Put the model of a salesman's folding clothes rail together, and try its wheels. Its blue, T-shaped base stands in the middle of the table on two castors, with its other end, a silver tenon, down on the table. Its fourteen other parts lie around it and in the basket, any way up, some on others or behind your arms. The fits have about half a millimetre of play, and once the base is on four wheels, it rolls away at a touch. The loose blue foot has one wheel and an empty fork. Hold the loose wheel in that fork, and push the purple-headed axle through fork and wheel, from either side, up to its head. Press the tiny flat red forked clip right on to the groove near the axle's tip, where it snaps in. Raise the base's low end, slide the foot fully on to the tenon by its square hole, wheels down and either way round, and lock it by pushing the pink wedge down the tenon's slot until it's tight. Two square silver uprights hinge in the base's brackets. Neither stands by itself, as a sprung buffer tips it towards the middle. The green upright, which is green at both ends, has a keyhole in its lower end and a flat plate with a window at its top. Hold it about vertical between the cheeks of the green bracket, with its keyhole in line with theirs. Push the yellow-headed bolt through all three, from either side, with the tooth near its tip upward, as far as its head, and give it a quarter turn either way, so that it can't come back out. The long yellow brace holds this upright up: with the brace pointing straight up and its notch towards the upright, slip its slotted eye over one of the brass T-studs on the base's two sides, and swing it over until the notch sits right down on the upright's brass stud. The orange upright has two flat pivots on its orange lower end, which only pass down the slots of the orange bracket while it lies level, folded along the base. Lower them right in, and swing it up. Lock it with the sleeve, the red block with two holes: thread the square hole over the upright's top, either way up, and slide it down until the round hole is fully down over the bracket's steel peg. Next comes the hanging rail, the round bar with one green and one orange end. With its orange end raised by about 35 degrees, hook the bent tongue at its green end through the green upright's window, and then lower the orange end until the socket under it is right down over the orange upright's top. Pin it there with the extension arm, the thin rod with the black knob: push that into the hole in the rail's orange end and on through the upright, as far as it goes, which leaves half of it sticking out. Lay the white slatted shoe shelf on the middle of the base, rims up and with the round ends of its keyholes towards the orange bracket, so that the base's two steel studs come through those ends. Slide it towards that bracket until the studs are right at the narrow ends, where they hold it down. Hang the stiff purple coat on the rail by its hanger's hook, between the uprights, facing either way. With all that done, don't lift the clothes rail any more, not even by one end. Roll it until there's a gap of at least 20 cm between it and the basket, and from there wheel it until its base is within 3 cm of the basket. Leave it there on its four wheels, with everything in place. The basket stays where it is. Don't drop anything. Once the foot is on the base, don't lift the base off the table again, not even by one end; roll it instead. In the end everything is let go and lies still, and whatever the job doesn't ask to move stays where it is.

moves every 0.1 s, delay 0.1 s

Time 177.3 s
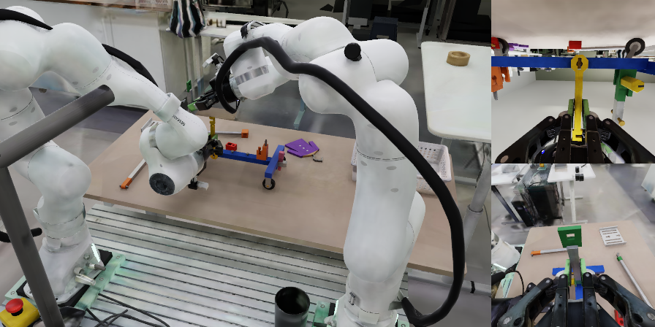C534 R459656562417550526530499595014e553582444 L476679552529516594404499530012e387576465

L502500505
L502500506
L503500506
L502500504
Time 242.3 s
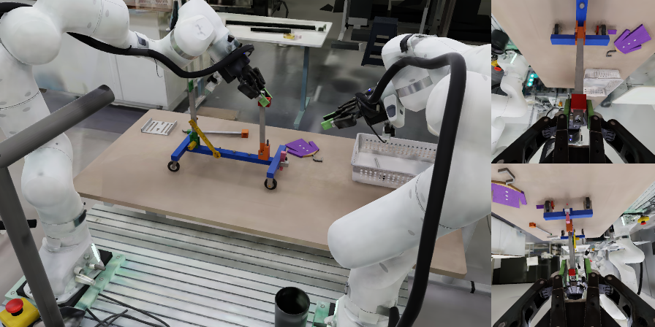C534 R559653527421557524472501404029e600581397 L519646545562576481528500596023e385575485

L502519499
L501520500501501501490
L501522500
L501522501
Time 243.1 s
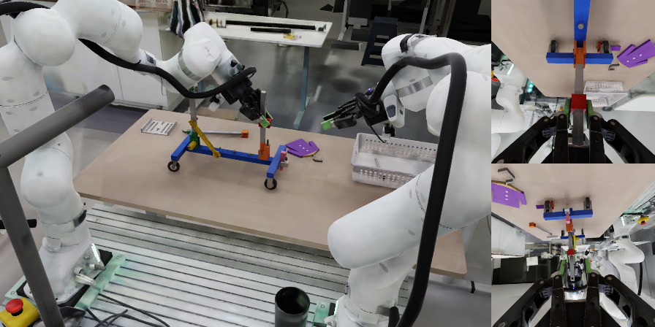C534 R559653527421557524472501404029e600581397 L519664544561577481530500596023e391576487

L500514500
L500507500
L500505500
L500506500
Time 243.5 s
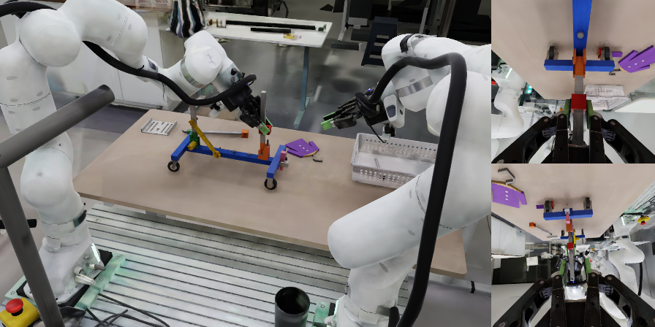C534 R559653527421557524472501404029e600581397 L519668544561577481529500596023e394577488

L500509500
L500508500
L500507500
L500507501
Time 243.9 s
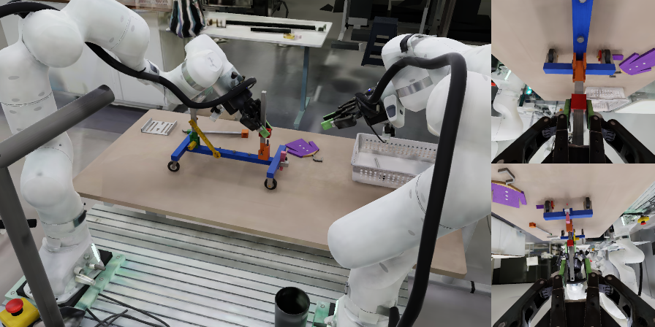C534 R559653527421557524472501404029e600581397 L519671544561577481530500596023e395577488

L500505501
hold
hold
hold
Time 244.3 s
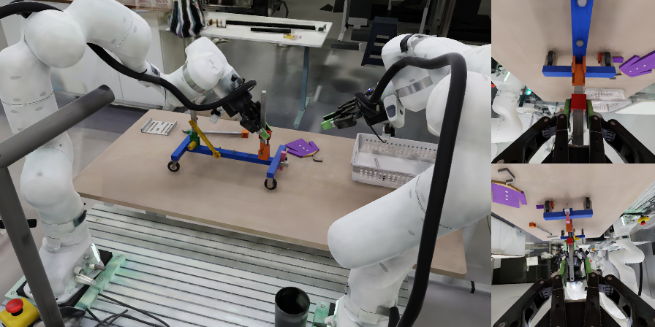C534 R559653527421557524472501404029e600581397 L519673545561577481529500596023e396577488

hold
hold
L499502499
L500505499
L500507500
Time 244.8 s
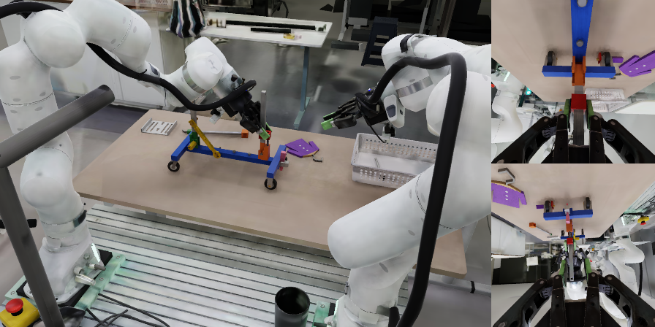C534 R559653527421557524472501404029e600581397 L519673544561577482529500596023e396577488

L501507501
L501507501
L501506500
L500507500
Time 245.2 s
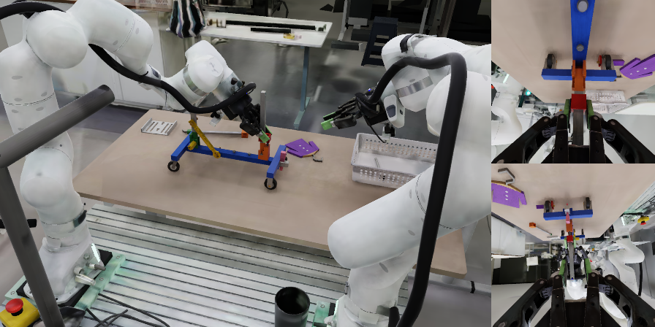C534 R559653527421557524472501404029e600581397 L519676545561577482529500596023e397577489

L500507500
L500508500
L501507500500499499490
L501507500
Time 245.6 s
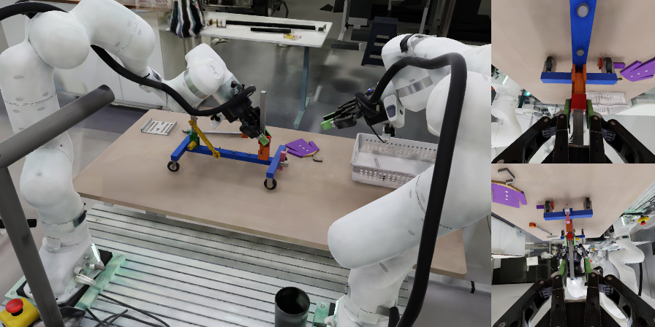C534 R559653527421557524472501404029e600581397 L519678545561577482529500596023e398578489

L501507500
L501505500
L501503500
L500503500
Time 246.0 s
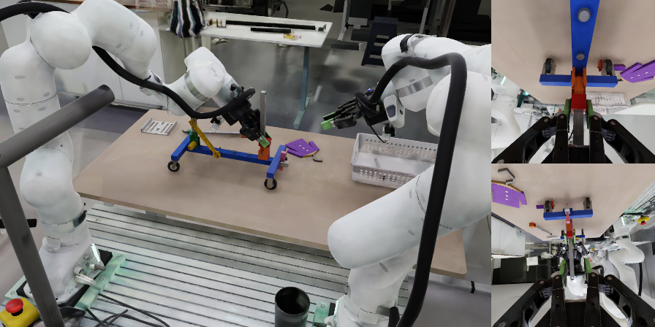C534 R559653527421557524472501404029e600581397 L519680544562576482528499596023e399578489

L500503500
L500503500
L500503500
L500502500
L500502500
L500503500
L499502500
L499502501
L499503501
L499502501
L499502501499500501514
L499502501499501501514
L499502500500501501514
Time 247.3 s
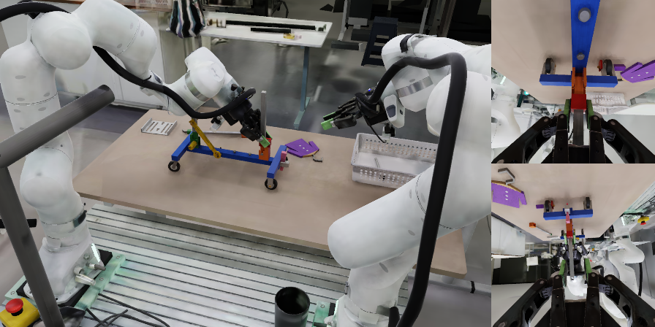C534 R559653527421557524472501404029e600581397 L520680544562576482528500596026e399578489

L500499500500500500507
L500497500
hold
hold
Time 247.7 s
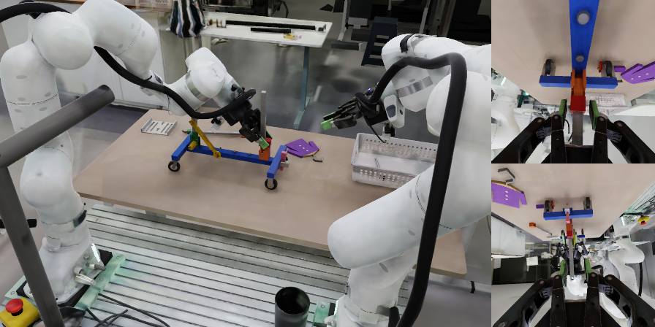C534 R559653527421557524472501404029e600581398 L520680545562577482529500596037e399578489

hold
R497503503501496496509
R495507505502491492509
R492510509502488489508
R492511511502487489500
R493510510502487490500
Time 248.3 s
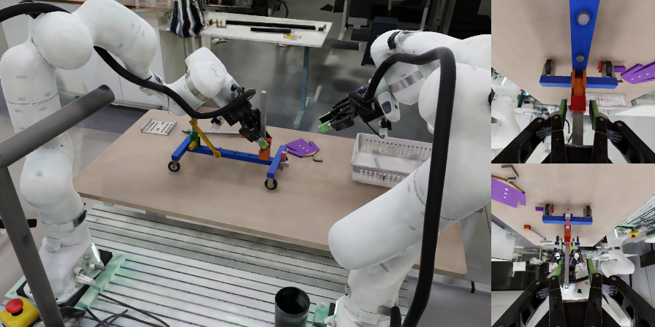C534 R556656529426565516485507401038e598579404 L519680545562577481529500596037e399578489

R493510509502486490500
R493511509502486490500
R492511510502486490500
R492511510501485491500
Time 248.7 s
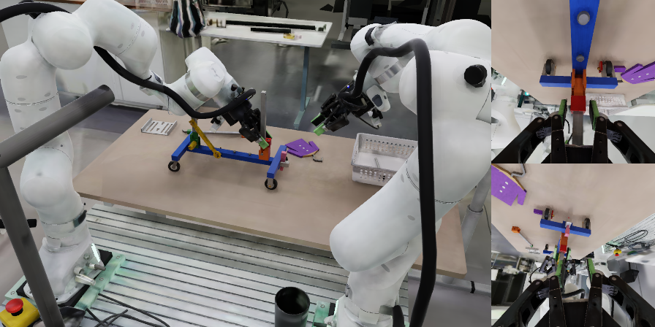C534 R553661533434575504507512401038e593577415 L519680545562577481529500596037e399578489

R492510510500484492500
R492511511499484493500
R492511511499484493500
R493511509499484494500
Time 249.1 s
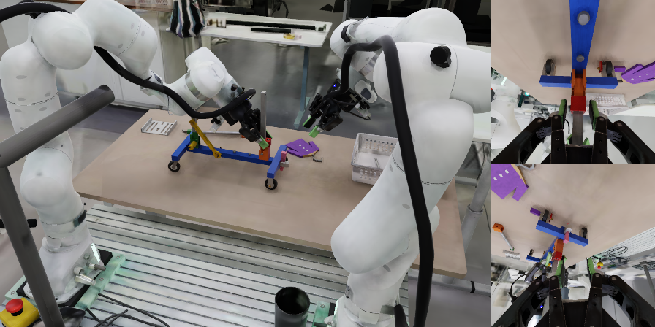C534 R549665537444582491532511406038e585576428 L519680545562577481529500596037e399578489

R492510509498484494500
R494509509498485495500
R494508509498487495500
R497504505504484500500
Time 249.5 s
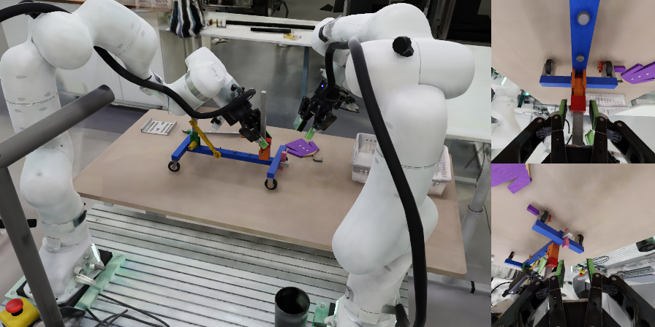C534 R546670540455586478553506415038e576577439 L519680545562577481529500596037e399578489

R499501501509479504500
R502500499515470509500
R501501498520460511500
R500502499521458512500
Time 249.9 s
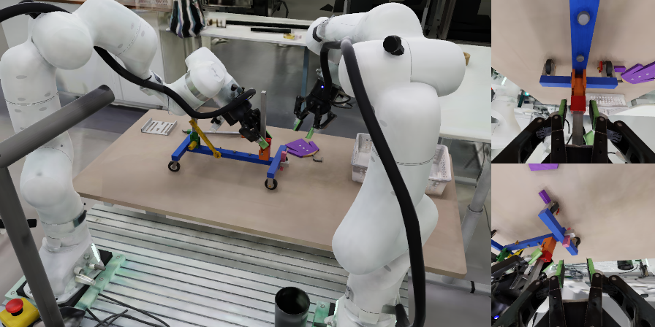C534 R545670541457587476580524446038e574578442 L519680545562577481529500596037e399578489

R500501499521458512500
R501501500521458512500
R501501500521457512500
R500501499521457512500
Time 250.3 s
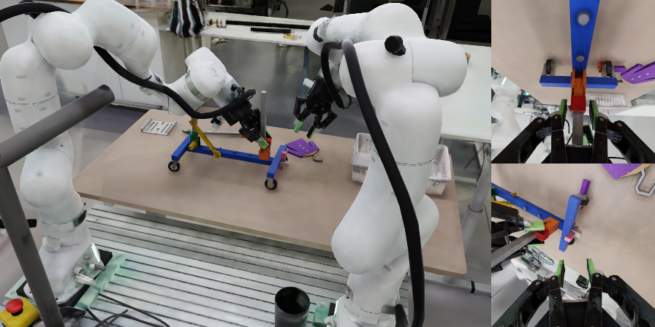C534 R545670541457587477587547516038e574578441 L519680545562577481529500596037e399578489

R500502499520458512500
R500502499520458512500
R500501500521458512500
R500501500521458512500
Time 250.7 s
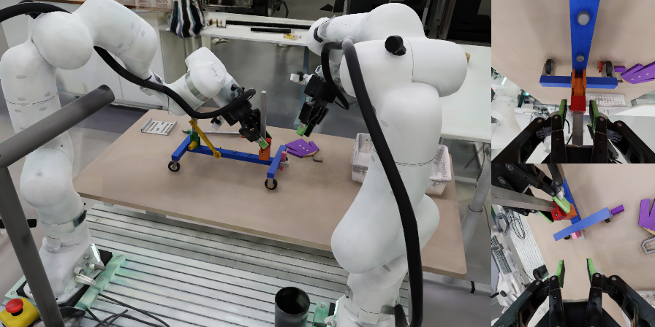C534 R545670541457587476546544577038e574578441 L519680545562577481529500596037e399578489

R500501500521458512500
R500501500520458512500
R500501500520458512500
R500502500516467510500
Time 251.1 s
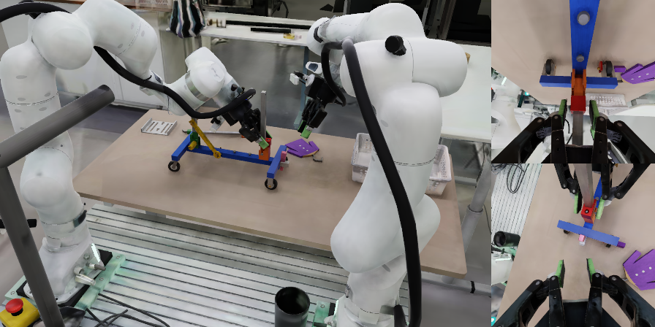C534 R545670541457587476481517597038e574578442 L519680545562577481529500596037e399578489

R500502501511476507500
R497505503504483504500
R493508506498487502500
R490511511495486501500
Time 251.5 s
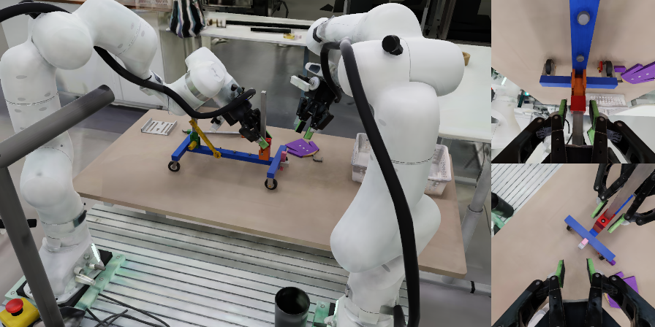C534 R545671541457586473448501586038e573579445 L519680545562577481529500596037e399578489

R490512512495484501500
R490511511495483501500
R490511511495483501500
R490511512495484502500
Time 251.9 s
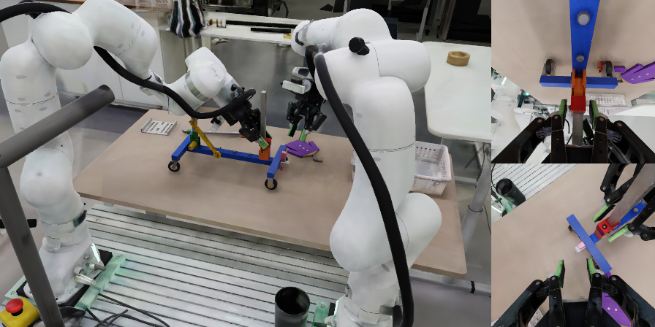C534 R540676545465584459429506571038e564586459 L519680545562577481529500596037e399578489

R490511512495484503500
R491512512494484505500
R490511512494485506500
R494507508496491504500
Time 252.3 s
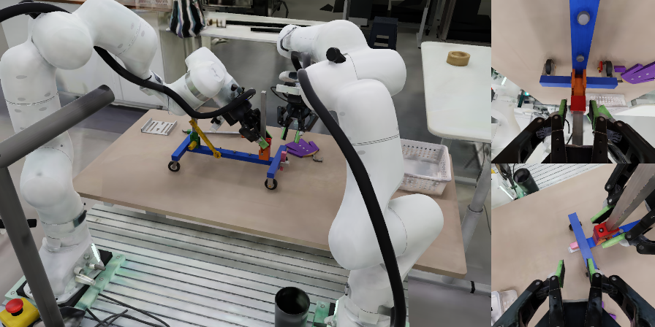C534 R536681549473579445414506551038e559597472 L519680545562577481529500596037e399578489

R495505506497493504500
R494503504497493505500
R494507507496493504500
R495509507496494503500
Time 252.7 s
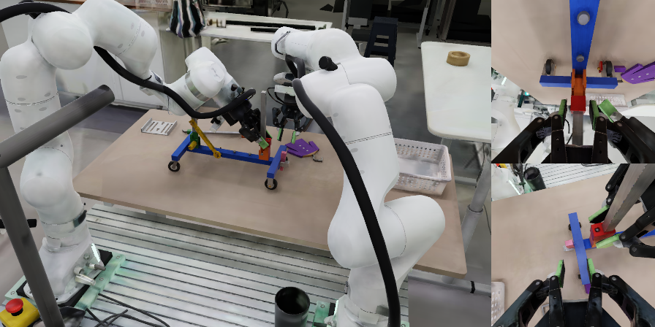C534 R534683552476576439409503541038e558605479 L519680545562577481529500596037e399578489

R496504505497495503500e509518515
R496502504497495504500e510516513
R498505504497495503500
R497507504497494503500
